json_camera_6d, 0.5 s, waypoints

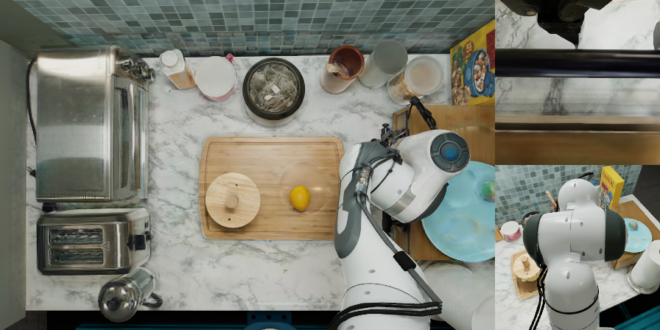R 353 -10 961, 4 4 100, 1 -100 4, 58. Camera 1051, -4 -4 -100
{"arm": {"position": [0.353, -0.010, 0.961], "rotation": [-0.999, -0.005, 0.042, 0.006, -0.999, 0.036], "gripper": 0.058}}

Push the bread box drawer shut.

{"arm": {"position": [0.359, -0.015, 0.964], "rotation": [-0.999, -0.003, 0.045, 0.005, -0.999, 0.036], "gripper": 0.058}}
